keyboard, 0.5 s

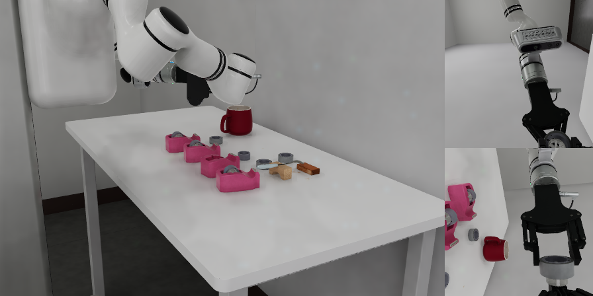R 32 198 1247, 2 17 99, 1 -99 17, 3. L -15 198 1252, 75 -3 -66, 0 100 -5, 41. Camera 440, 0 29 96, 100 0 0

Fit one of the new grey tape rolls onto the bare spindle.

R> a12 w1 x3 L> x41
